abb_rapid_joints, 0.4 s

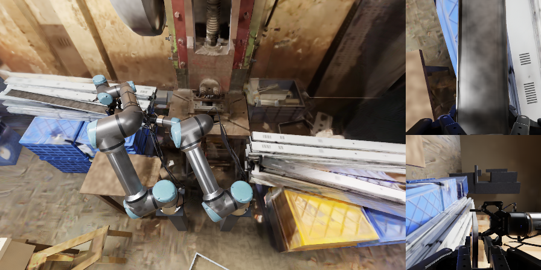R joints 119 -33 85 -223 -47 84, 544 470 159, 29 95 -11, 3 10 99, 25. L joints 115 -54 70 -107 -89 132, 599 637 128, 0 0 -100, 96 -29 0, 74. Camera -330 -10 1208, 57 1 -82, 1 -100 -1
T_ROB_R: MoveAbsJ [119.4,-33.2,85.4,-223.5,-47.0,83.9], vmax, fine, tool0;
T_ROB_R: g_MoveTo 24.7;
T_ROB_L: MoveAbsJ [115.4,-53.7,70.2,-106.5,-89.5,132.3], vmax, fine, tool0;
T_ROB_L: g_MoveTo 73.9;

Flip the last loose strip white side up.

T_ROB_R: MoveAbsJ [120.1,-31.7,83.1,-222.7,-47.7,84.2], vmax, fine, tool0;
T_ROB_R: g_MoveTo 0.1;
T_ROB_L: g_MoveTo 33.3;
